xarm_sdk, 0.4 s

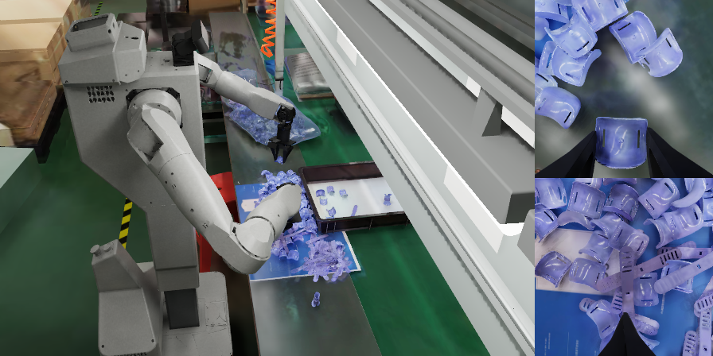R 394 -101 89, -2 31 -95, 100 9 1, 0. L 464 408 59, -14 -18 -97, -80 60 1, 38. Camera 138 -1529 1304, 11 82 -56, 99 -14 0
right.set_servo_cartesian([393.6, -101.5, 88.8, 179.5, -18.3, 95.2])
right.set_gripper_position(0)
left.set_servo_cartesian([464.4, 408.4, 59.0, 179.5, -13.3, -126.5])
left.set_gripper_position(359)

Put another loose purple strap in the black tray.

right.set_servo_cartesian([392.7, -86.1, 79.7, 179.5, -20.6, 95.5])
right.set_gripper_position(255)
left.set_servo_cartesian([464.3, 408.1, 59.1, 179.5, -13.3, -126.5])
left.set_gripper_position(144)
